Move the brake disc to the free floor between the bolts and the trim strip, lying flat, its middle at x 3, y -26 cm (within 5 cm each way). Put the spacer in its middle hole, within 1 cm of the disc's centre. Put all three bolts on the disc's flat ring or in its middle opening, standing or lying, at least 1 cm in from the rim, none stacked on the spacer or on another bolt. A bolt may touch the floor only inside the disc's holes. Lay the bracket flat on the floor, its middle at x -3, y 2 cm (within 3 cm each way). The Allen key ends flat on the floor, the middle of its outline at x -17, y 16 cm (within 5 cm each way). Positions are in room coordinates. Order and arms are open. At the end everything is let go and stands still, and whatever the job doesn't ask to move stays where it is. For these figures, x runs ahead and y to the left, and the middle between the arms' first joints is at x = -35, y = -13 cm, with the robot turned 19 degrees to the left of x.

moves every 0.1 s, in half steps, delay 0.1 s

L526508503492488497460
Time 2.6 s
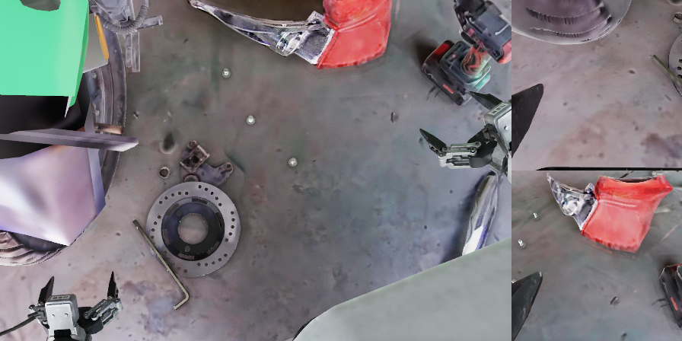C576 R573742340450554568580499560102e645655219 L425776278494558581600498509101e459675153

L551516506483476494460
L580514514482472491460
L575510515483470494460
L577510517483470494465
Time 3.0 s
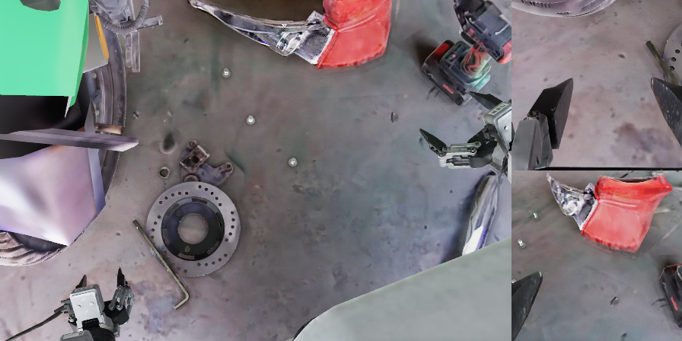C576 R573742340450554568580499560102e645655219 L432780277484567572597497525060e467677153

L572510518484470492478
L544502518491484495492e513514516
L538502514492486497500e491512512
L531508507488484498500
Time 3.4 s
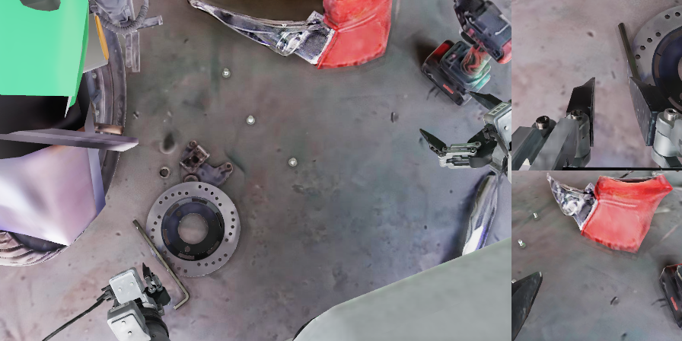C576 R573742340450554568580499560102e645655219 L446783279474576560590496544026e481682157

L554508516492484493500
L529502513494488498500e501514515
L523504506494492498500e479512511
L519502507494494498500
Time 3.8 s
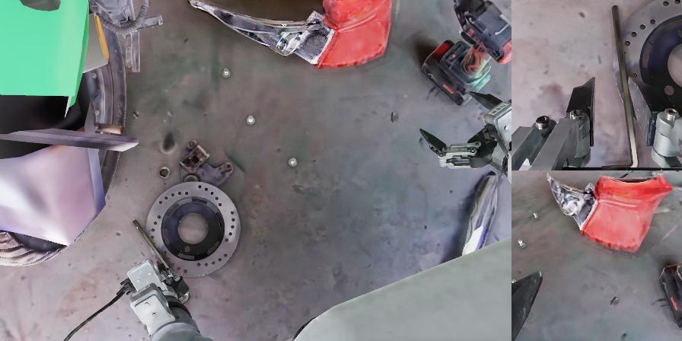C576 R573742340450554568580499560102e645655219 L452785280469581550584499555026e484685161

L521502508496494499500
L518502509496494499500e481510510
L518504504496494499500e467510509
L514502507498496499500
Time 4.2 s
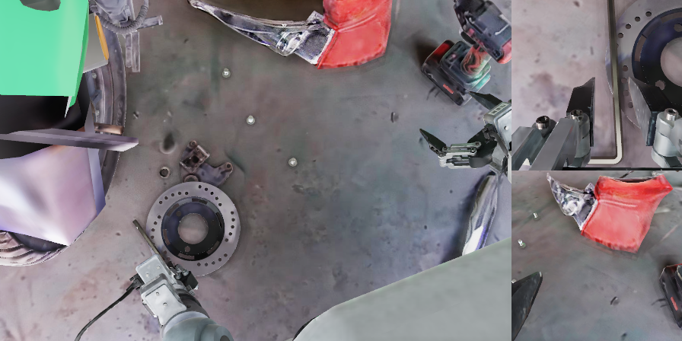C576 R573742340450554568580499560102e645655219 L455786280467583545581500559026e483687163

L518504504496496499500
L509504503e473508509
L507502505e466506505
hold
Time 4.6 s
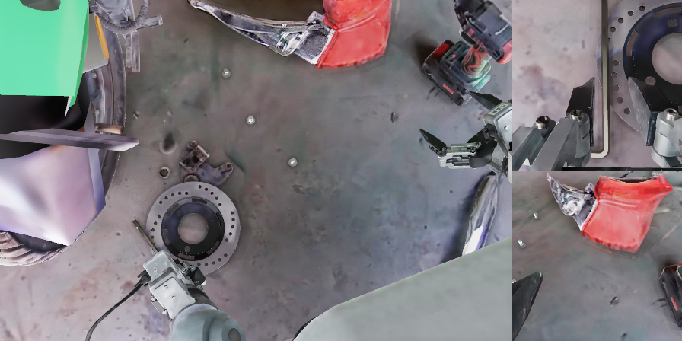C576 R573742340450554568580499560102e645655219 L458787281466584543579500561026e480689165

hold
hold
hold
L495522502500498500494
L492546505500498500494
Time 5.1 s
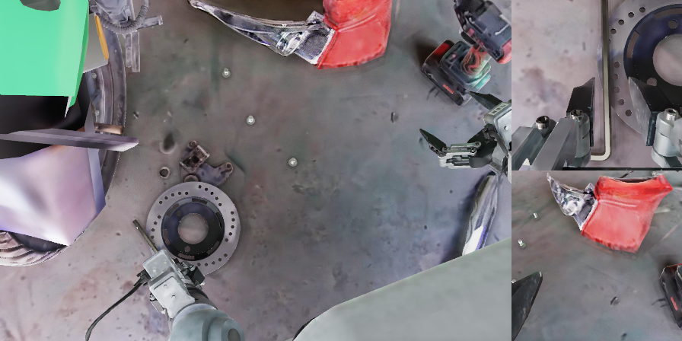C576 R573742340450554568580499560102e645655219 L458787281466584543579501561026e478689165

L492554504498500499495e466516524
L495548502e458516523
L495532502
L500522500
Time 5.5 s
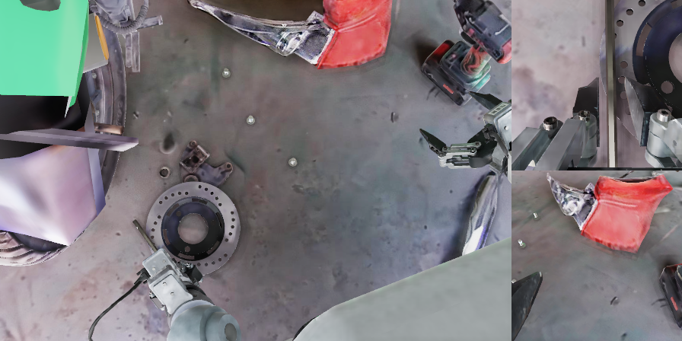C576 R573742340450554568580499560102e645655219 L456796282466584542579501562020e473692170

L500512500
L500506500e473502505
Le466500505
hold
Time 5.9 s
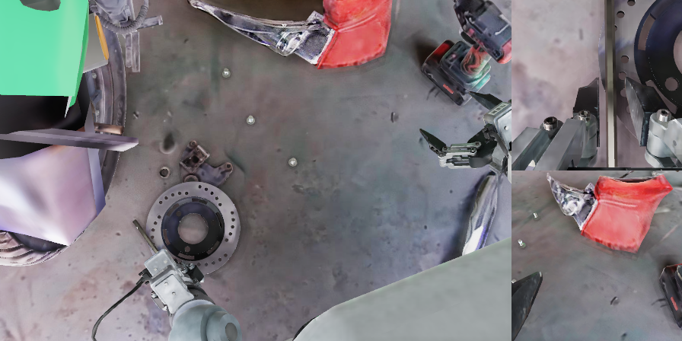C576 R573742340450554568580499560102e645655219 L456799282466584542579500562020e471693171

L502500501500500500480
L500500500500500500480
L500500500501500498489
L500500500501500498494
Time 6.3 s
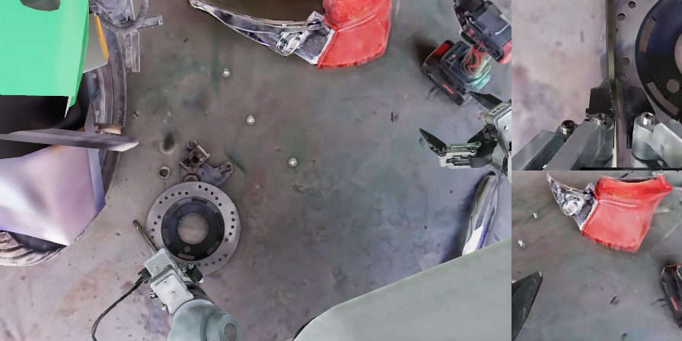C576 R573742340450554568580499560102e645655219 L456798283466584542579501561006e469693171

L500500500500500500494
L501500498500500500494
L501466498
L500430500
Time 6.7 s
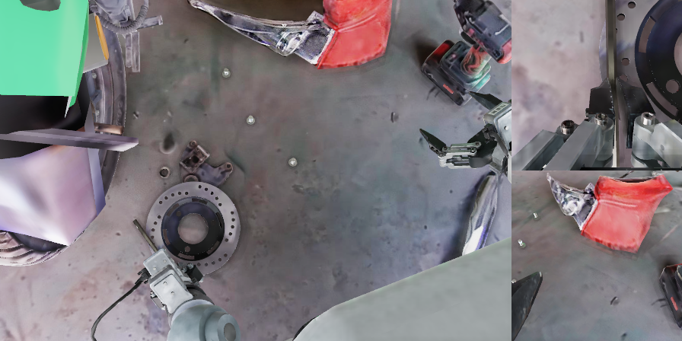C576 R573742340450554568580499560102e645655219 L456798283466584543579500561006e468693171

L500444506
L499476508e489496496
Le487498500
hold
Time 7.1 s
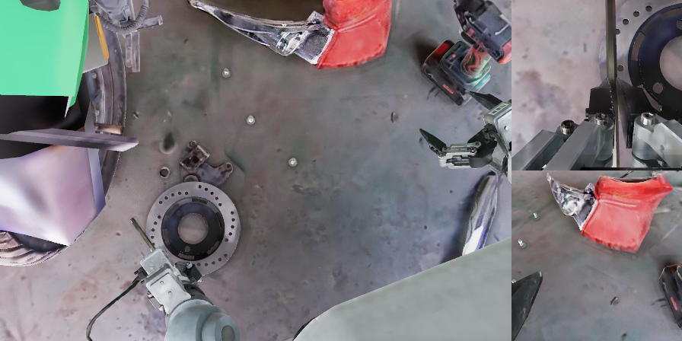C576 R573742340450554568580499560102e645655219 L456790282467584542579500562006e467691168

L497496503
L497496503
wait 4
R475512487500490496500 L485510482
R450522473497482490500 L473520464
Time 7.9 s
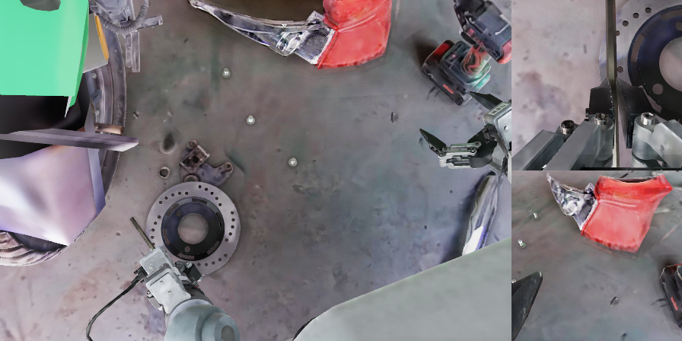C576 R573742339450555567579498561102e645656219 L456790282467584543579500561006e466690168

R443524469497480490500 L469526450
R441520470497480490500 L485534467
R439524469497478490500 L497542486
R436520470499478491500 L500544496
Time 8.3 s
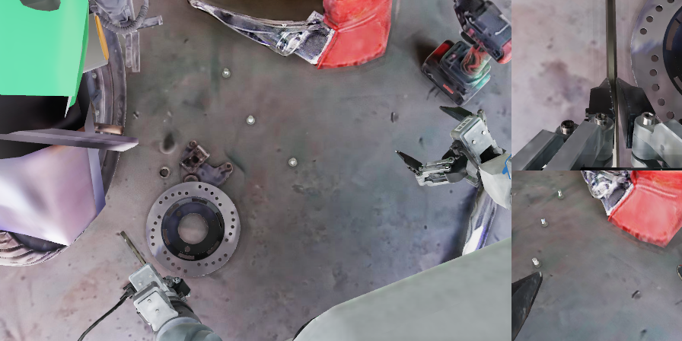C576 R562748333445560558569494572102e647657225 L451795276466584543579500562006e463688165

R441522470497480490500 L503528497
R439522469497480490500 L503514497
R438522471497478490500 L504506500500500500514
R437522468497478490500 L504504500500500500514
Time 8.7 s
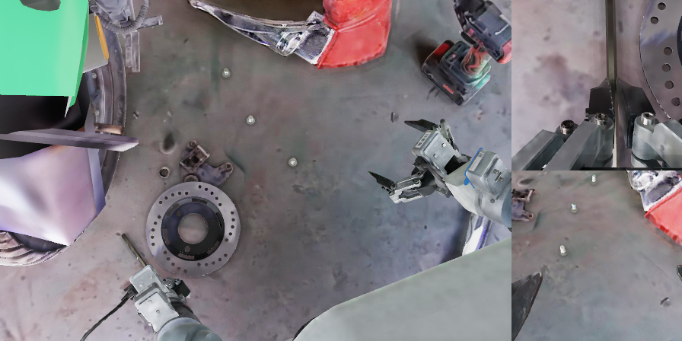C576 R552752327443565550559491580102e647660231 L450799276466584543579501562006e463689167

R437522468497478490500 L505504498500500500511
R438522466497478490500 L505504498
R439522469497478490500 L505504498
R439522469497478490500
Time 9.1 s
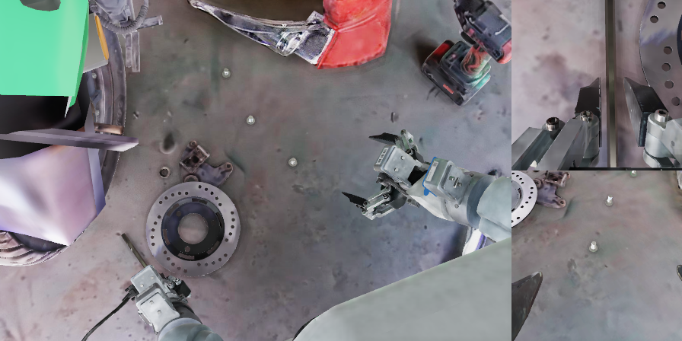C576 R538758320441572538543488590102e645667240 L451799276466584543579501562018e464689167

R439524469497478490500 Le490500503
R437526468497478490500 Le489500502
R441526470497480490500
R441526470497480490500 L496500500
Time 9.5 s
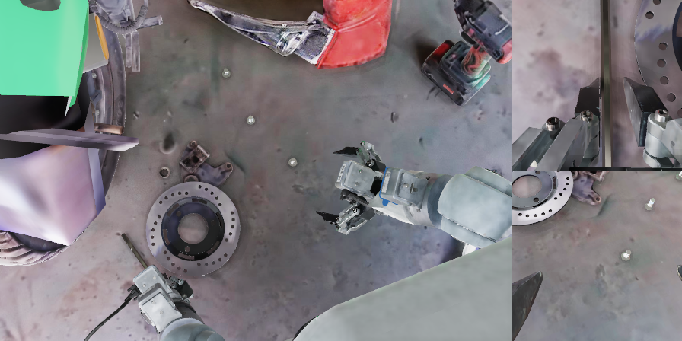C576 R526763314442577527527487595102e641675248 L452800276466584543579500561018e463689167

R440526467498478489500
R441526470498478489500
R441526470497478490500
R441526470497478490500
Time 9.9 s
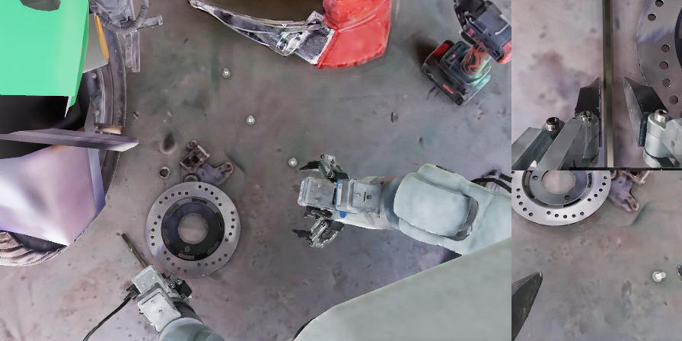C576 R514768307445582516511488599102e633683256 L451800276466584543579500562018e463689168

R443526469497480490500
R441526470498480489500
R441528468498478489500
R440526467495482492500e414552473
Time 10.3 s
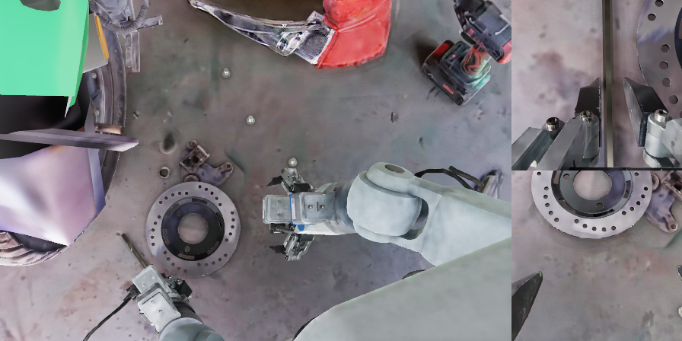C576 R502773300450586506493489599102e621692261 L451800276466584543579500562018e463689168

R448528474496482488500e414544484
R441528470495480490500
R441526474497480490500
R471518485498488493500e452518497
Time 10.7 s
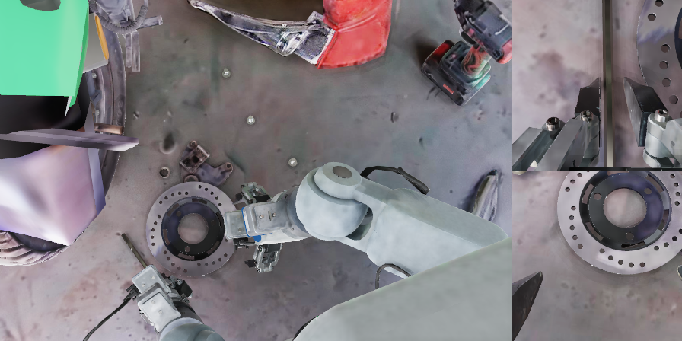C576 R490779294456590497478492597102e605700259 L451800276466584543579500562018e463689168

R474514484498492495500e456514492
R472520483498490493500
R465516479498488495500
R478510490500492496500
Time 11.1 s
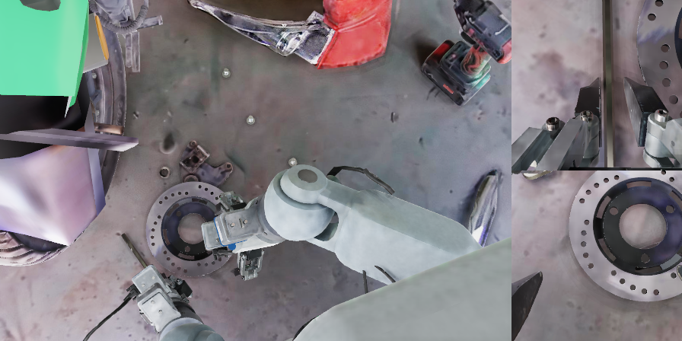C576 R484782290460592493470495595102e595703260 L451800276466584543579500562018e463689168

R486510493500494496500e466508488
R484510492500494496500e465508481
R483508487497496497500
R491510490499496497500
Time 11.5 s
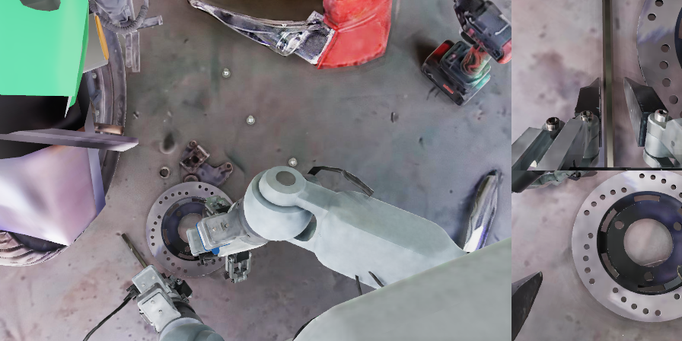C576 R480783289463593491466496594102e589705260 L451800276466584543579500562018e463689168

R489508496499494497500
R488506493499494497500
R486504497e475504487
R491504495501496498500e478504479
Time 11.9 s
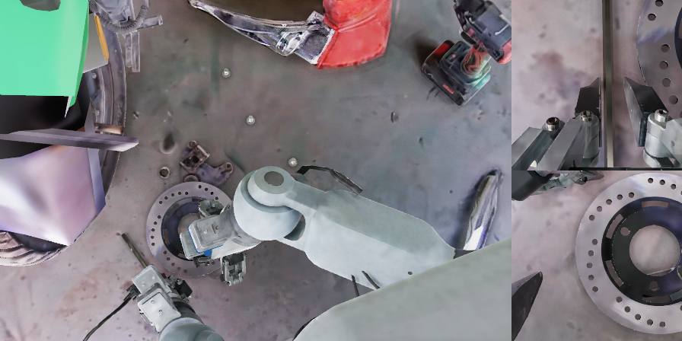C576 R478785288465593489462497593102e586705261 L451800276466584543579500562018e463689168

R496502492
R501504498
hold
hold
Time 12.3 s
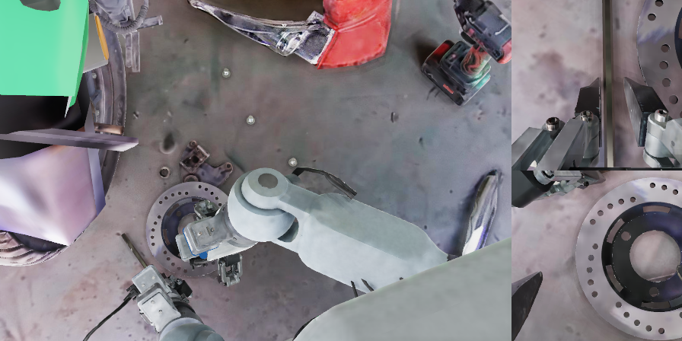C576 R477785287466593489461497592102e583705259 L451800276466584543579500562018e463689168

hold
hold
L499458497500500500540
L499418497500502500540
L493412495508512501540
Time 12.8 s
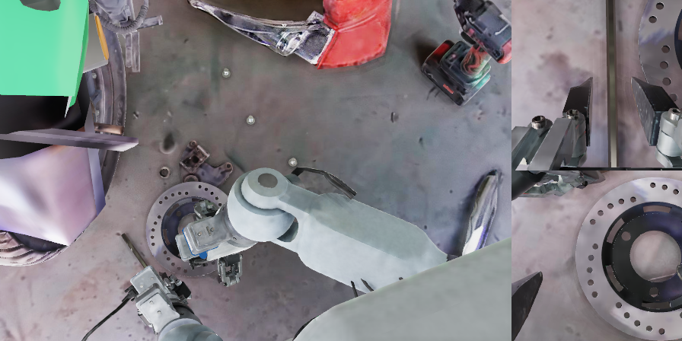C576 R477785287466593489461497592102e583705259 L451795275466584542579501561039e461687165

L484428486512520502540
L473454464512526507540
L474464465514530507528
L484484469507520505513
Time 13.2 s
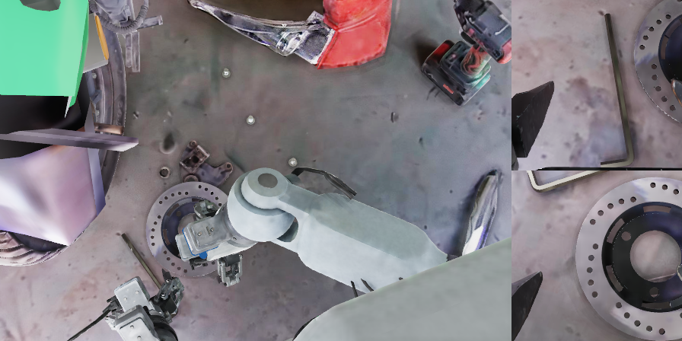C576 R477785287466593489461497592102e583705259 L447782272471579555587499548093e450676157

L486488476505518504500
L486486480509520503500
L480490473507518505500
L487496476503512503500
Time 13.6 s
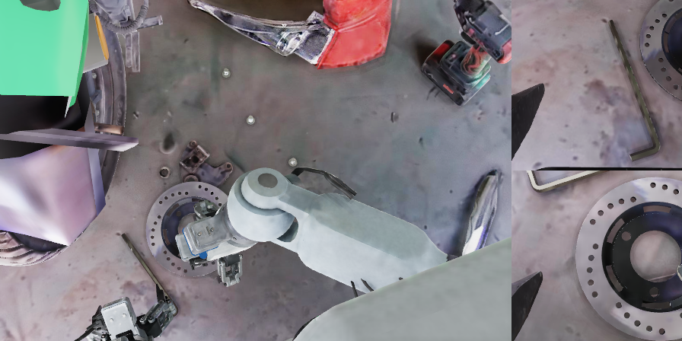C576 R477785287466593489461497592102e583705259 L444779268476575562593499537100e441666153

L489496483504510501500
L490496486504510501500
L489498483503510503500
L493496485503510503500
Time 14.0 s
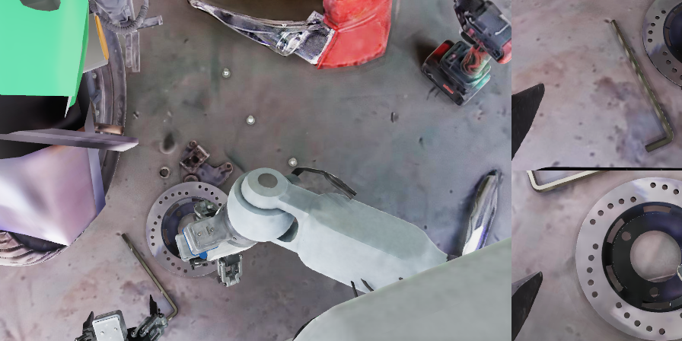C576 R477785287466593489461497592102e583705259 L441777265481572567596499528100e435660152

L491498484503508503500
L490496486504508501500e494484493
L495500490
L496502494
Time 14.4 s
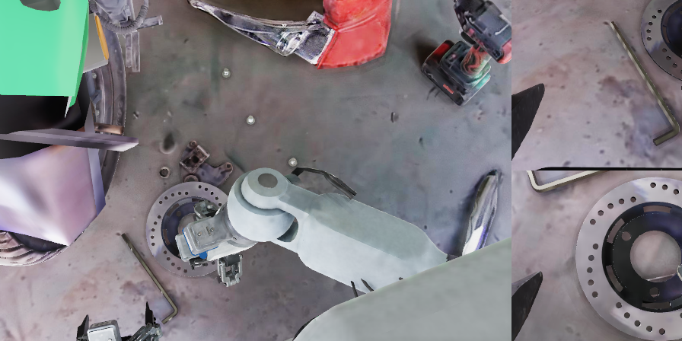C576 R477785287466593489461497592102e583705259 L440777263484569570597500523100e433657152

hold
hold
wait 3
R496528494498500499470
R491558490498500499470
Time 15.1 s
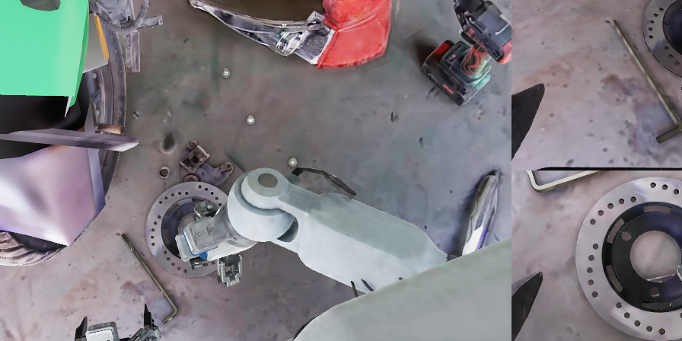C576 R476786287466593489461497592098e583705259 L439777262484569570598500522100e433657151

R493560489499500497479
R499550491499500497495
R497544497
R500534500
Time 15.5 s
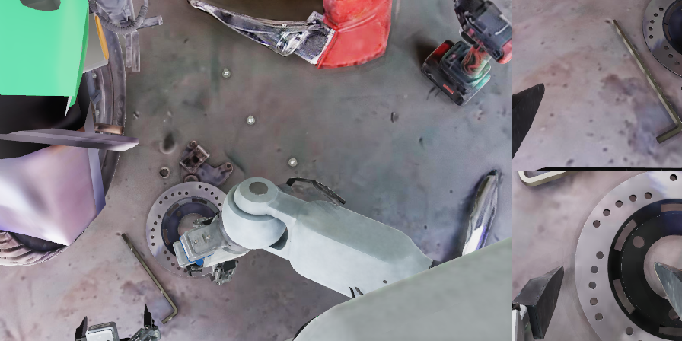C576 R475795285467594488461498592072e579706257 L439777262484570570598500522100e433657151

R502522501
R499508504
R497502503e505500515
R496500505e506500517
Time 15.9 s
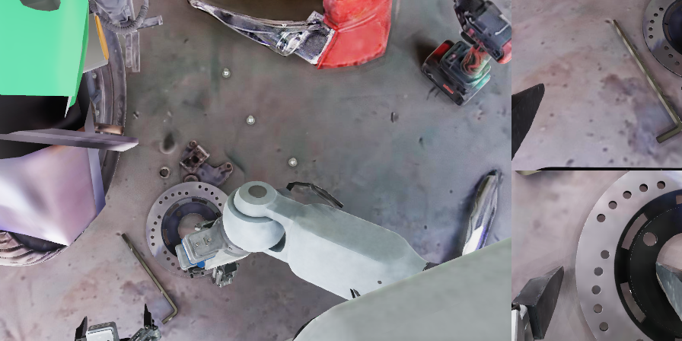C576 R475800284467593487461499592072e578706257 L439777262484569570598500522100e433657151

R502502505
R503502503500500500472
R502500505500502500472
R502500501500500500481
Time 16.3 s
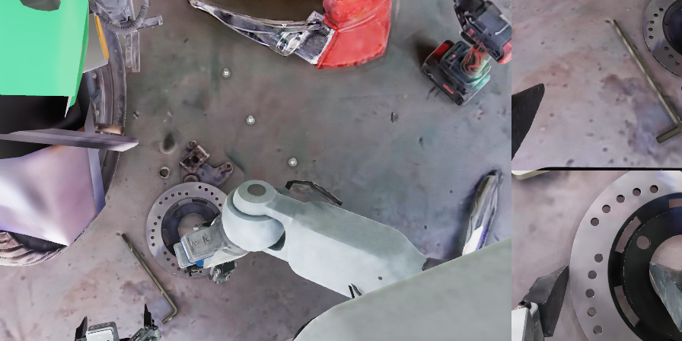C576 R474800285466593488461498592064e578706259 L439777262484569570598500522100e433657151

R503502499500500500485
R502500501500500500485
R502500501500500500485
R502484501
R500466500499500502490
R493444502496500511490
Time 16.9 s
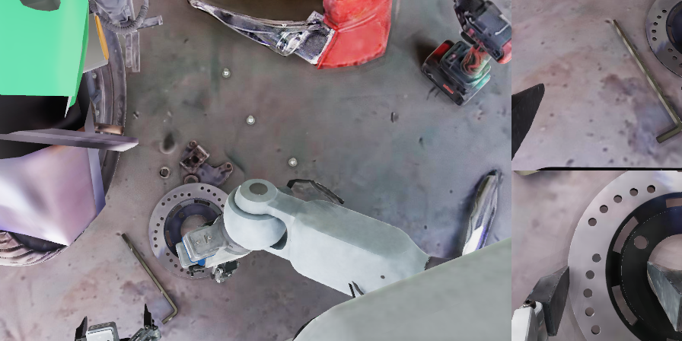C576 R476799285468594487461499592061e579706259 L439777262484570570598500522100e433657151

R482430502492500521490
R482450508496500516490
R486476510500500506490e505498508
R486488503
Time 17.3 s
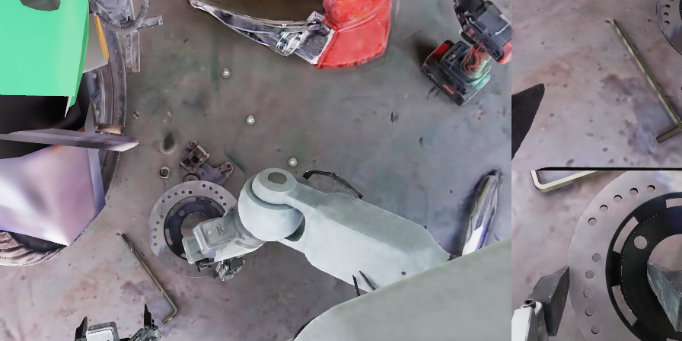C576 R476792285461591483461501592061e584705259 L439777262484570570598500522100e433657151

R487488506
R489490507
R487490506
R488490504
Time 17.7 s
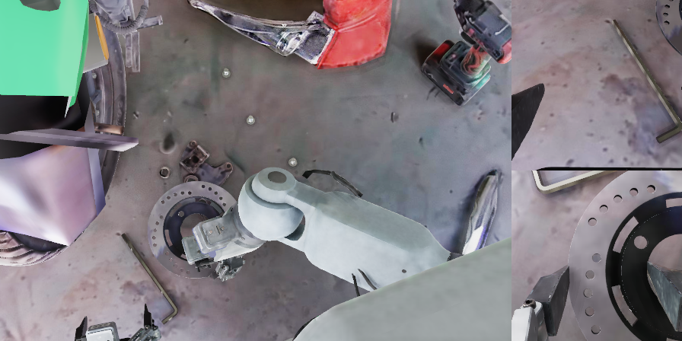C576 R476791285461591483461501592061e584705259 L439777262484570570598500522100e433657151

R490492503
R493496502
R497498501
hold
